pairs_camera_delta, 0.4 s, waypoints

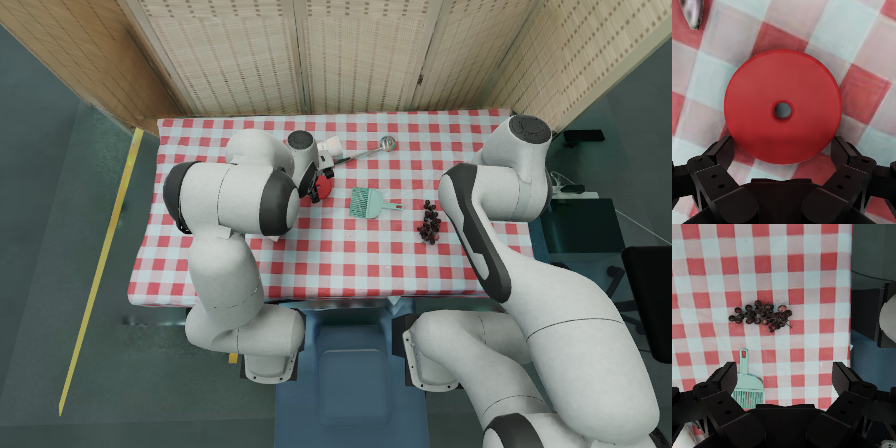R 316 -50 861, -2 33 94, -7 94 -33, 85. L -94 -124 1201, 0 31 95, 37 88 -29, 85. Camera 1110, 0 -32 -95

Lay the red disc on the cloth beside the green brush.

L: position x=+8 y=-2 z=+1 rotation rx=-0.8 ry=-0.3 rz=+0.1 grip=-27
